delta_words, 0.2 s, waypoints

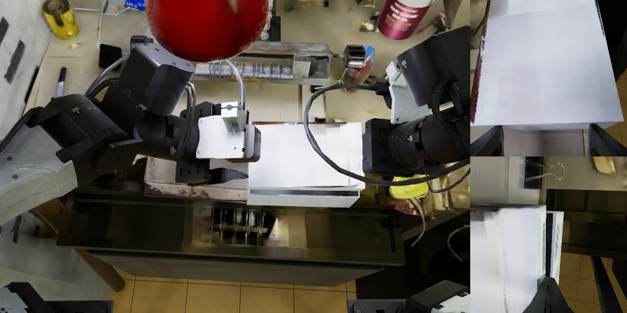R 199 501 220, -22 94 25, 97 22 3, 0. L 14 508 228, 75 65 11, -4 20 -98, 60. Camera 705, 1 91 40, 100 -1 0

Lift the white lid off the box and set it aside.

R left 8 up 8 ccw 1 tipleft 2 L right 7 up 13 near 1 tipnear 12 cw 2 tipright 1 close 1
